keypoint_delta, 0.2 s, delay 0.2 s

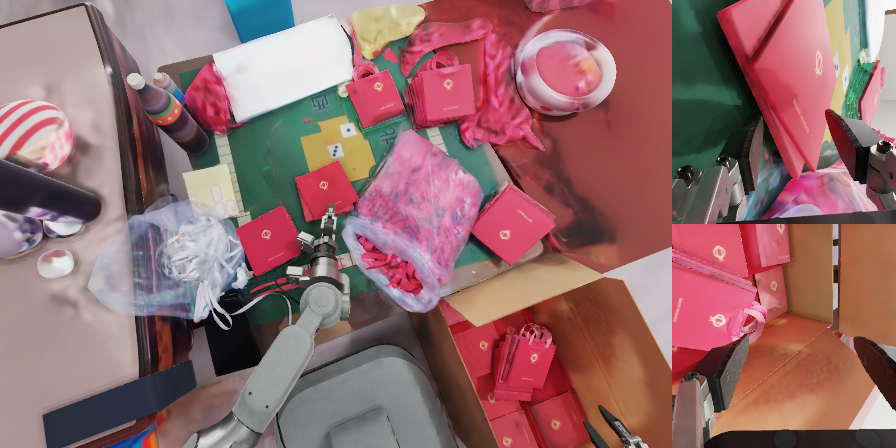R 564 727 -278, -12 67 73, -11 -74 66, 79. L -14 826 208, 8 54 84, 6 -84 54, 45. Camera 859, 0 98 20, 100 0 0

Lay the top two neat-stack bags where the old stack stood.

R500500500500503497500497503 L499452463501506497501498501
